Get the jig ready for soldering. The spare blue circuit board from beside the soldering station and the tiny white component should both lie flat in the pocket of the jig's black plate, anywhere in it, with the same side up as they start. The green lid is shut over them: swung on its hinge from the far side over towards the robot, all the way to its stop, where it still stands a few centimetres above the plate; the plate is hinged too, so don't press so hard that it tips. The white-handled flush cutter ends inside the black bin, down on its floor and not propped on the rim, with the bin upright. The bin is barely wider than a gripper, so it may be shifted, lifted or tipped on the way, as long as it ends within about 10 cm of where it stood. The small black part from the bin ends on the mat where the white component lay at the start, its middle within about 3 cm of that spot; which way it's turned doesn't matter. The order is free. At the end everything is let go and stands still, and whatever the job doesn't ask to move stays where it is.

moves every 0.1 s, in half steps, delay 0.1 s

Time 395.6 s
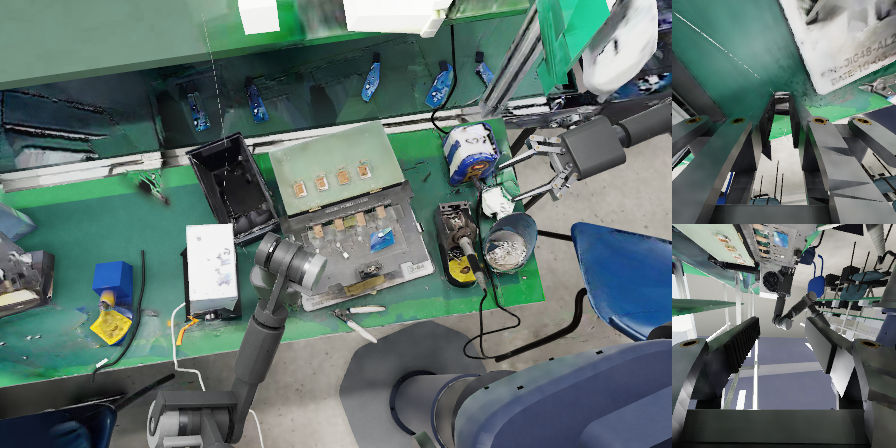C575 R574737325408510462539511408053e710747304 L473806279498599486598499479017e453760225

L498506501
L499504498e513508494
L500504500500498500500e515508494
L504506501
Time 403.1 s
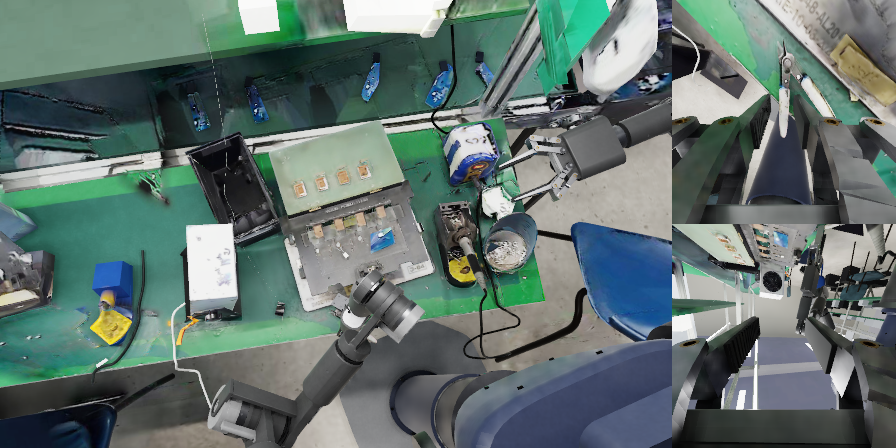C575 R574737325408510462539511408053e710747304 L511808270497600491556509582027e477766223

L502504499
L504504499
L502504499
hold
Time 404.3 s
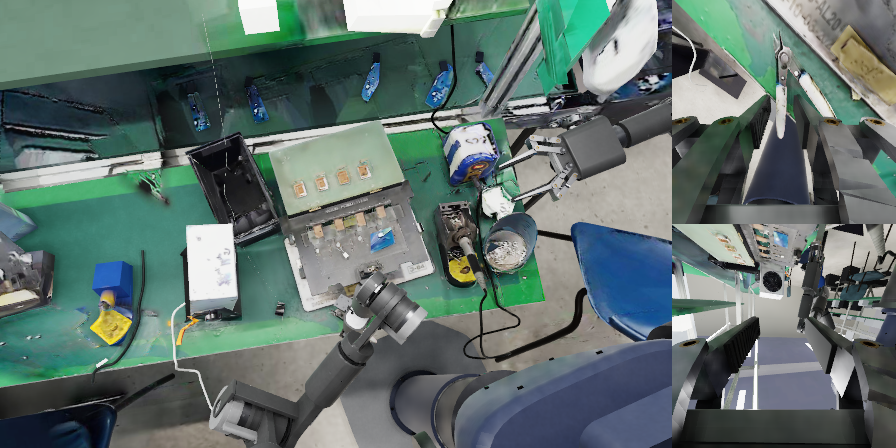C575 R574737325408510462539511408053e710747304 L513810270497600491556509582027e477767222

L498504501
L498504501
L499506498
L499506498
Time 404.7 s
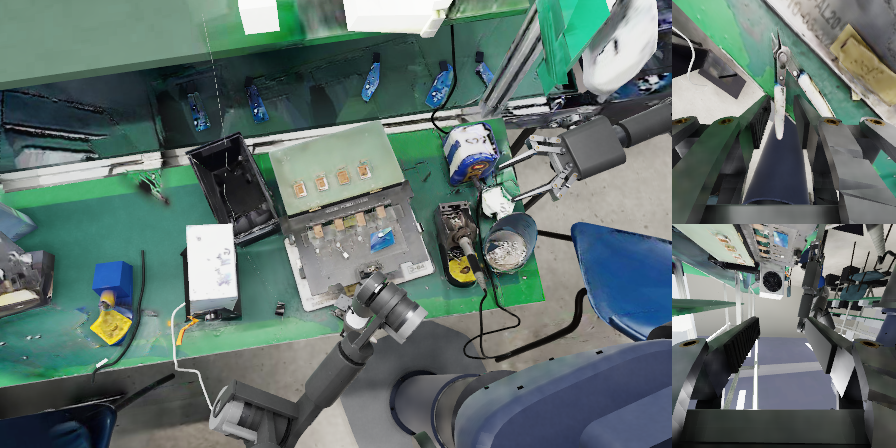C575 R574737325408510462539511408053e710747304 L513810270497600491556509582027e477767222

L500500500
hold
hold
L499498498
L499496498
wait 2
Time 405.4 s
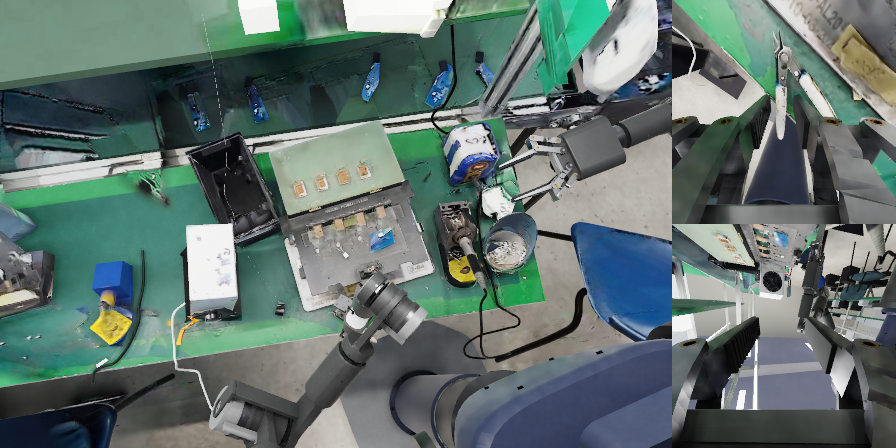C575 R574737325408510462539511408053e710747304 L513810270496600491556509582027e477767222

hold
L500500500500500500492
L501500502499502498492
L498500501499502498484
L498500501500500500488
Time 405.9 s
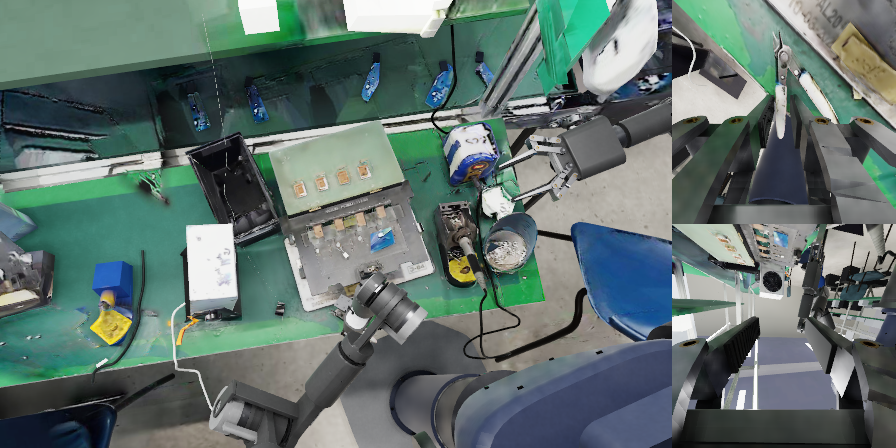C575 R574737325408510462539511408053e710747304 L513810270497600491556509582017e477767222

L498500501500500500492
L500500500500500500494
L500500500500500500495
L500500500500500500495
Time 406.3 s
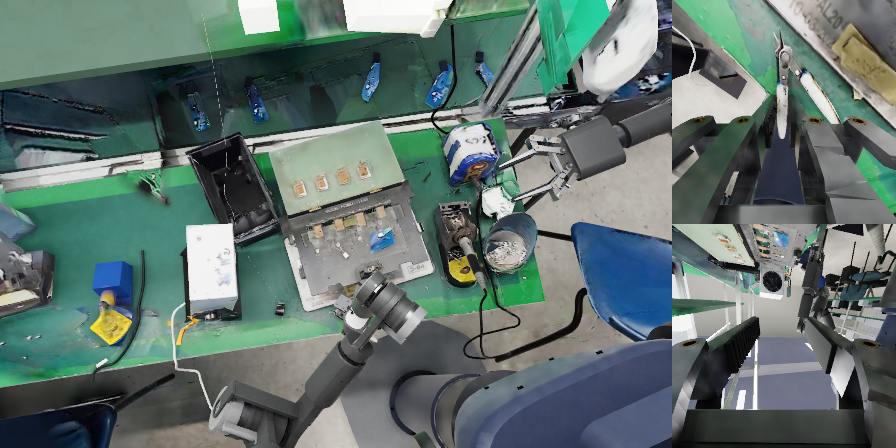C575 R574737325408510462539511408053e710747304 L513810270497600491556509582013e477767222

hold
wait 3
L500492500
L501484498
L504466499498502499490
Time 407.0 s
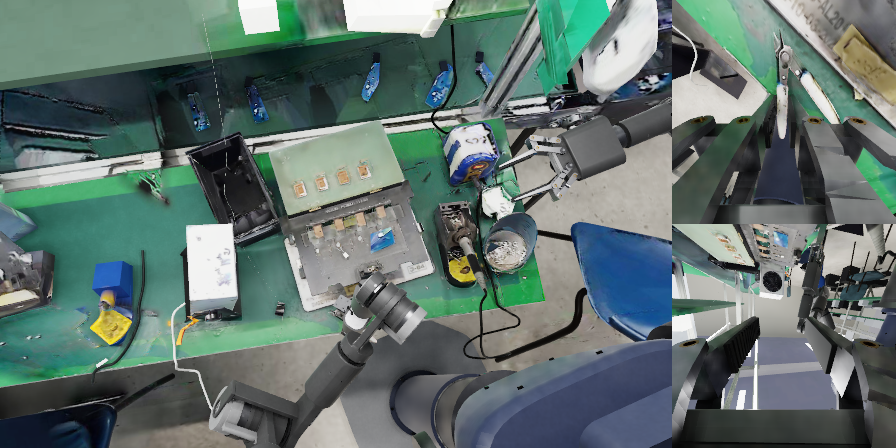C575 R574737325408510462539511408053e710747304 L512809270496599491556510582013e478767223

L507450502497502497490
L512452505498502494490
L515460500498502494490
L508476500
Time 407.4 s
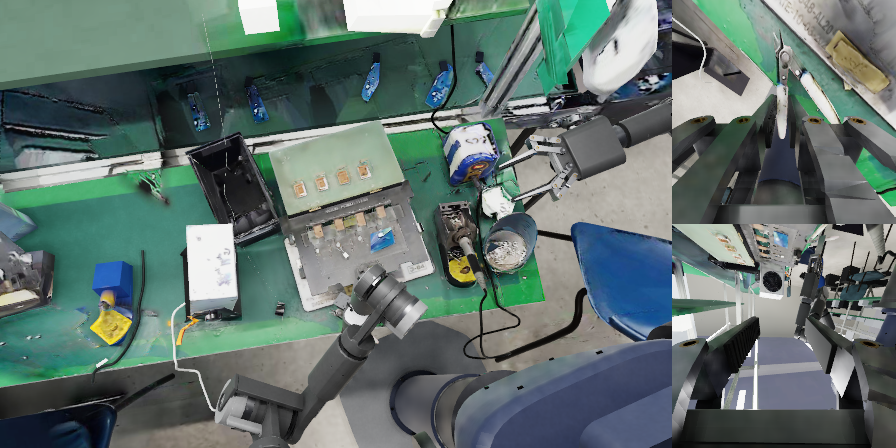C575 R574737325408510462539511408053e710747304 L513801269498599488557511581013e480765226

L505494503
hold
hold
L519488507497504490490e509494510
L559458525494514471490e528482531
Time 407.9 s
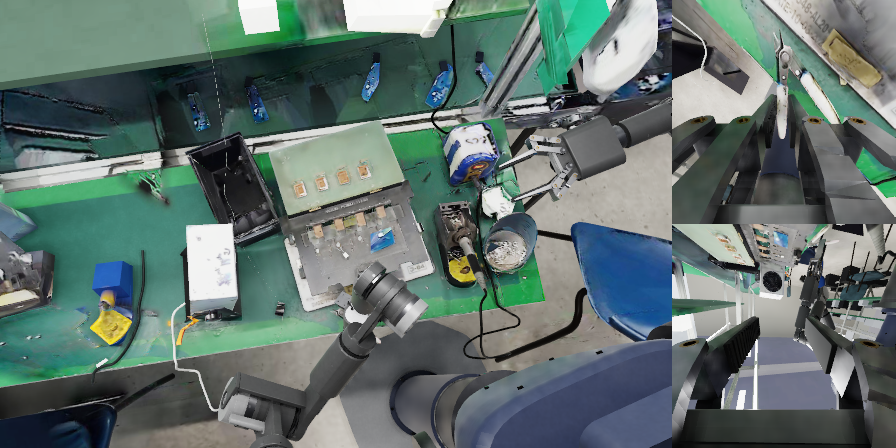C575 R574737325408510462539511408053e710747304 L514798269501599487558510581013e483764229

L601418539493526448490e547468555
L621386544496534435490e556458563
L609380539500532435490e552458556
L574408524502522456490e538468537
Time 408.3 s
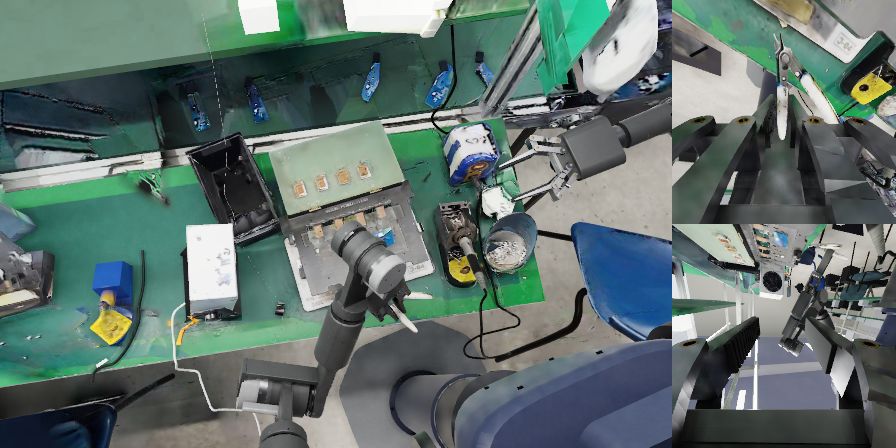C575 R574737325408510462539511408053e710747304 L535781276535591479574487567013e490759238

L530460510501508483490e517486516
L507492504
hold
hold
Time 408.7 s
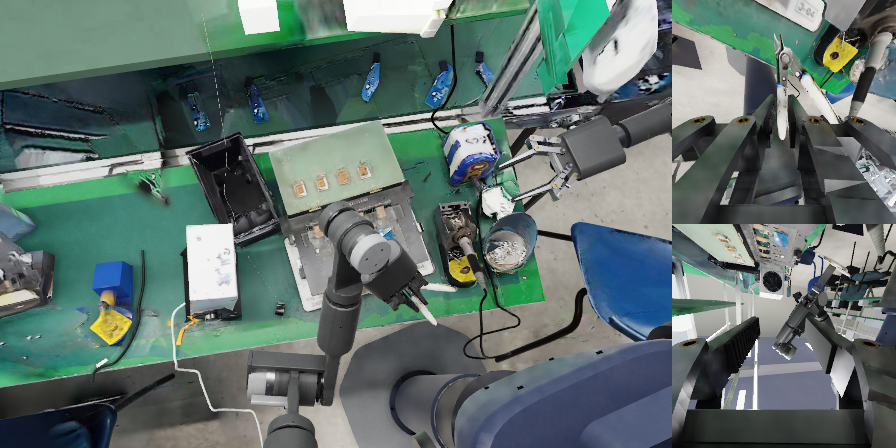C575 R574737325408510462539511408053e710747304 L541773278545586477575477562013e494755242

hold
L497500505502502499490e497498505
L492500521504510501490e485488519
L480500545508518506490e470474540
L466498568513524509490e456458556
L452496585515528510490e444446566
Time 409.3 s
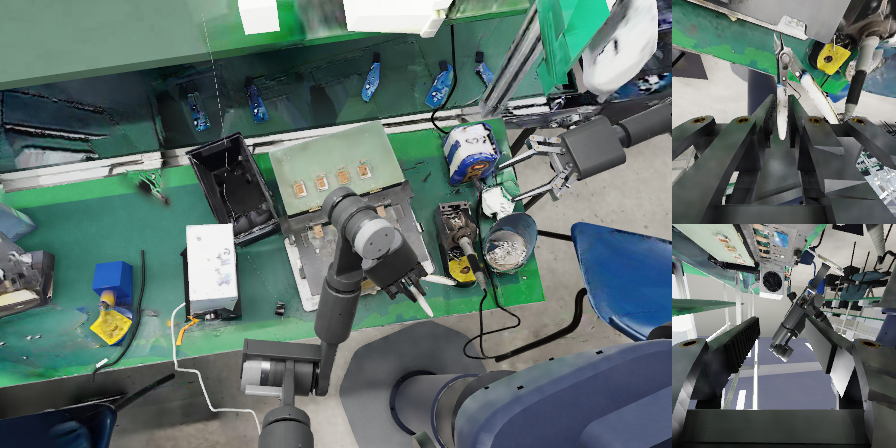C575 R574737325408510462539511408053e710747304 L539773284542588477582475552013e490751248

L435490600516530512490e438430574
L420482613517528514490e433414578
L408472620517526514490e432402574
L394460624517522514490e433392569
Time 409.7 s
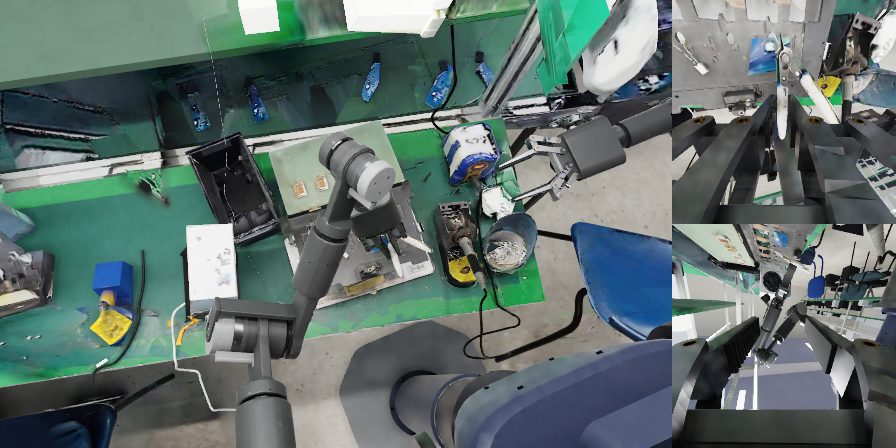C575 R574737325408510462539511408053e710747304 L529771302531593479592476531013e479739260

L386448623517518514490e438386560
L385438614516514512490e444388550
L392432602515508510490e452396537
L405436582515506508490e462412526
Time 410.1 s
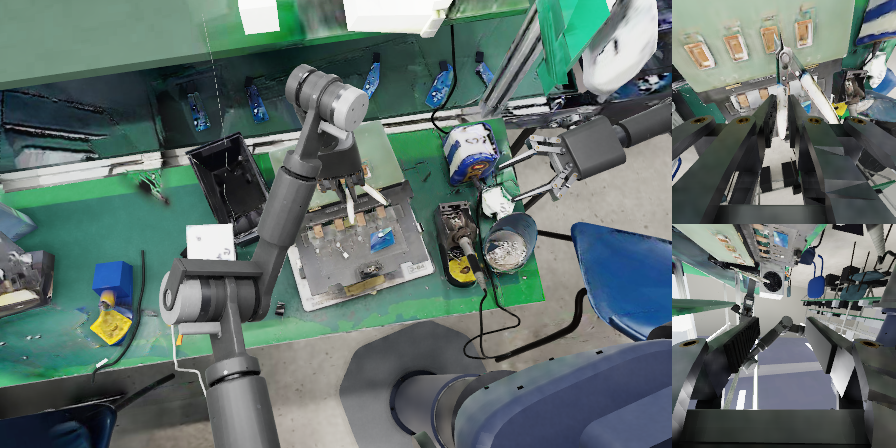C575 R574737325408510462539511408053e710747304 L505760329520597487598482511013e466715273

L425446559512504507490e471434517
L454466534507500504490e484460509
L481486514e493482504
L494498502
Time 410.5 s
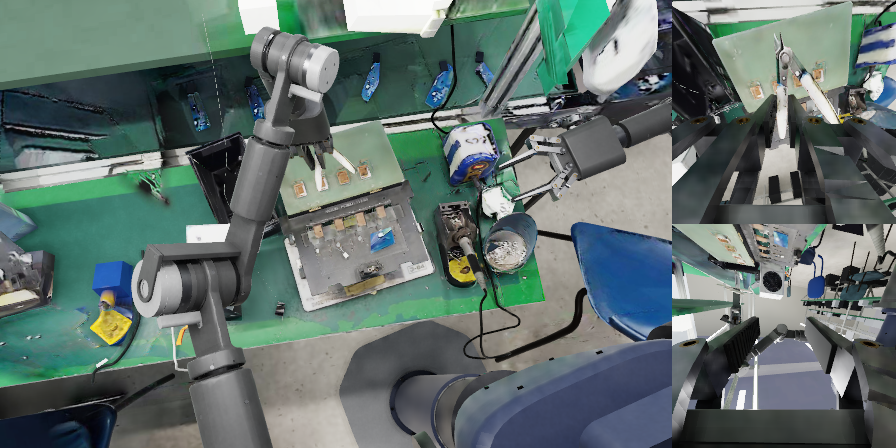C575 R574737325408510462539511408053e710747304 L492751340516599493599485507013e461703276

hold
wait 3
L488504503501502502490e500500500
L464518512502504506490e495506497
L433538519505508509490e488514493
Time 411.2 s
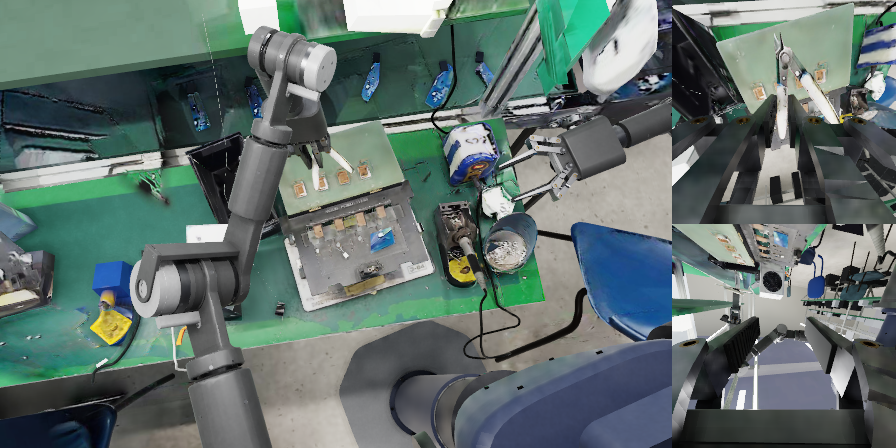C575 R574737325408510462539511408053e710747304 L490752341515599494599486505013e460703276

L404552520505512511490e480524487
L381562514504512515490e477528484
L373564506503514518490e477530484
L370562498499516519490e479528483
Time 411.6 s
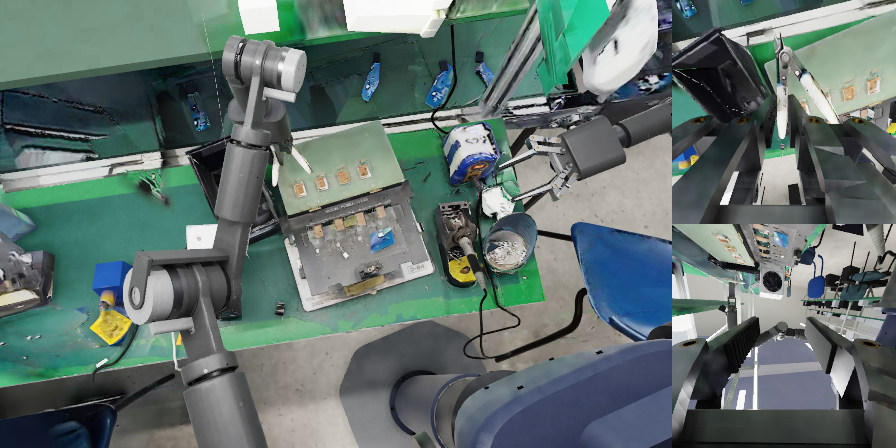C575 R574737325408510462539511408053e710747304 L469762345504600498600496494013e457706274

L383554490497514518490e481522485
L407540487496512514490e484518488
L443526489496508507490e491512492
L477510494e497506497
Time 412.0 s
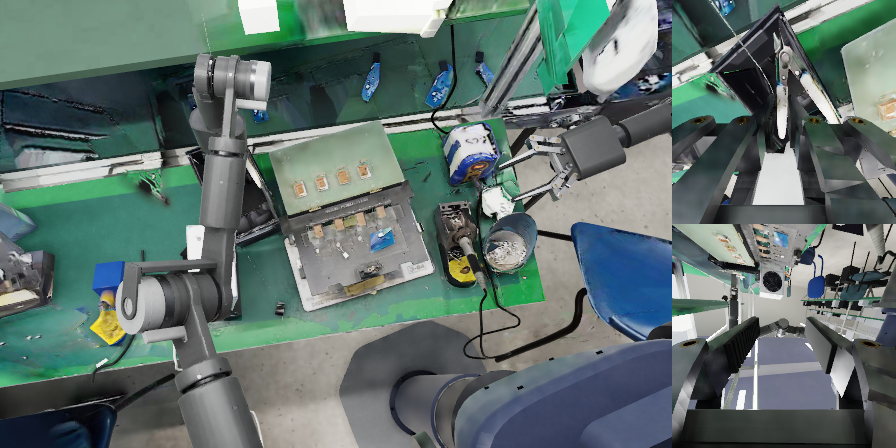C575 R574737325408510462539511408053e710747304 L446772344492600496598508484013e453711272

L497502497
hold
hold
hold
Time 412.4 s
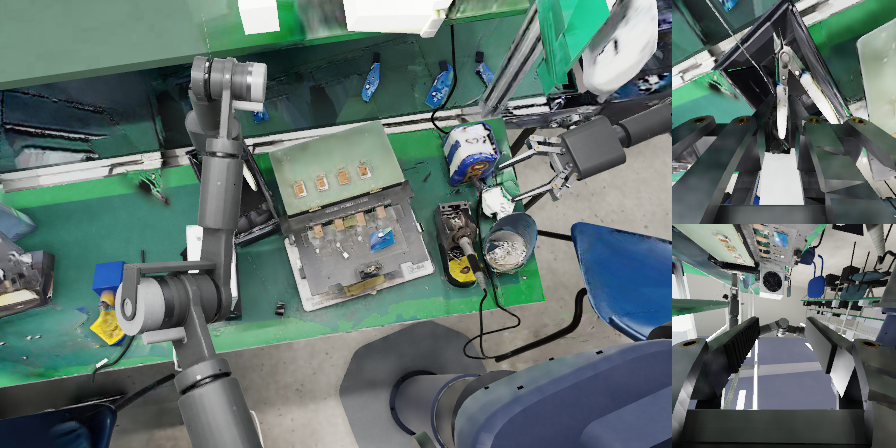C575 R574737325408510462539511408053e710747304 L445773344491599496598508483013e453712271

L501520504e504508499
L503570512e516520497
L501622512e528532496
L499644504e536538494
L494632495e534534494
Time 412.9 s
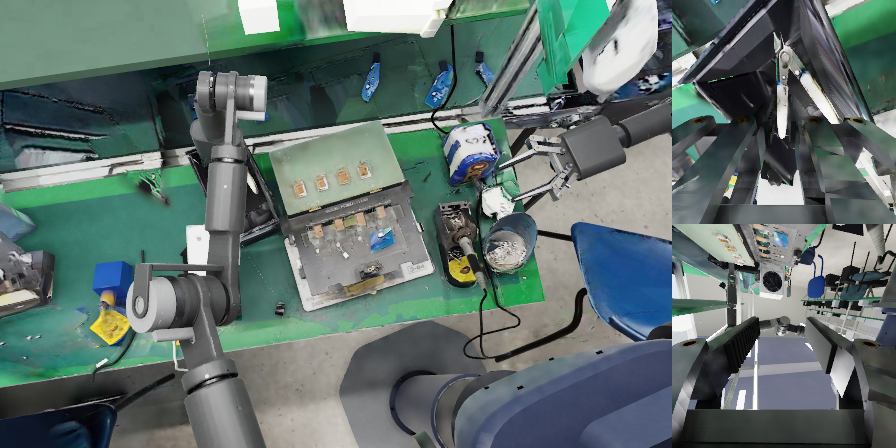C575 R574737325408510462539511408053e710747304 L443790347490599497598509484012e456715271

L495592491e526522497
L498536494e512512499
L506508498
L502500499
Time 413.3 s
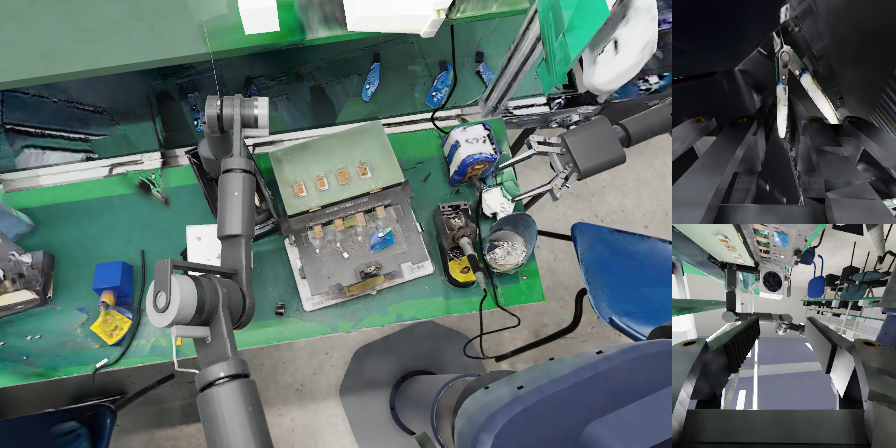C575 R574737325408510462539511408053e710747304 L442805345491599495598508484012e460720270

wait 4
L500502500
hold
L500504500501498502490
L500504500
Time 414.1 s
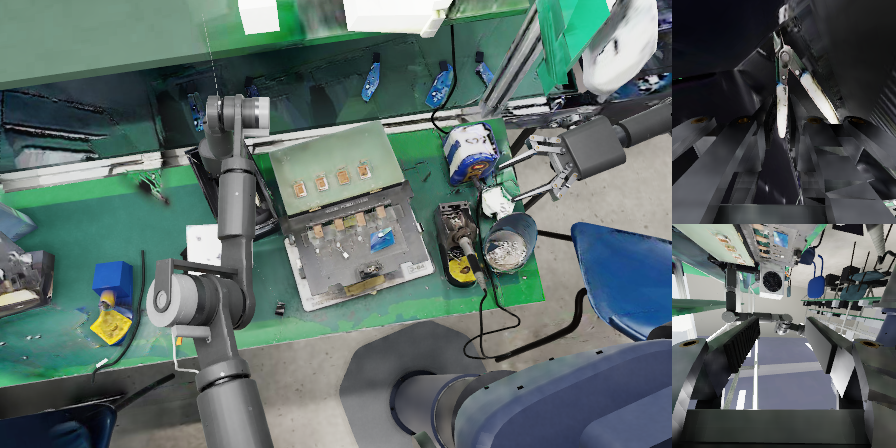C575 R574737325408510462539511408053e710747304 L442805346491599495598509484012e460720270

L502506499
L501506502
L500506500
L502504499
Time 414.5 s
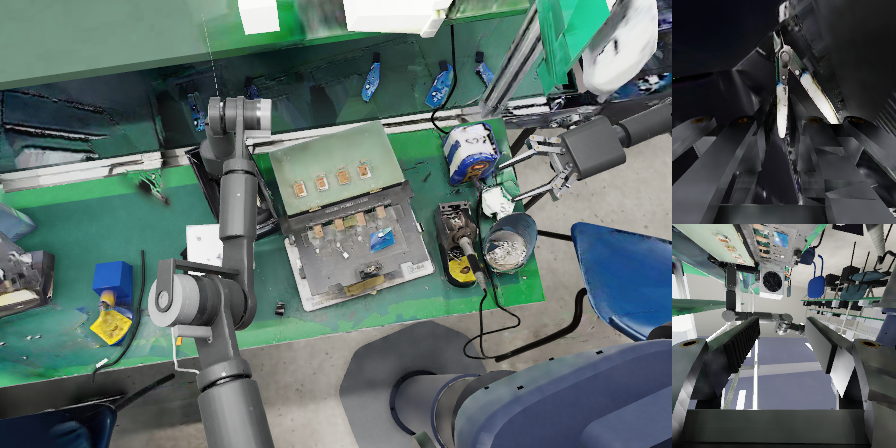C575 R574737325408510462539511408053e710747304 L442807346490599495598509484012e461720270

L502504499
L500506500
L500506500
L502504499
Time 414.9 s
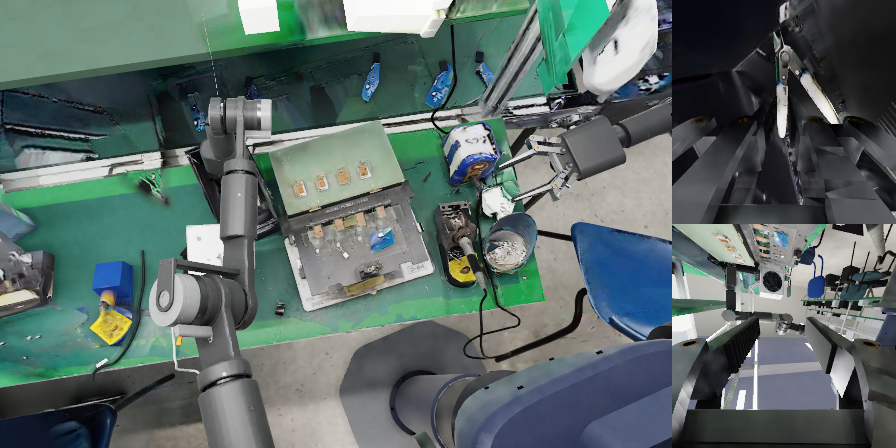C575 R574737325408510462539511408053e710747304 L442807346490599496598509485012e461720270

L502506499
L501506502
L500506500
L500500500
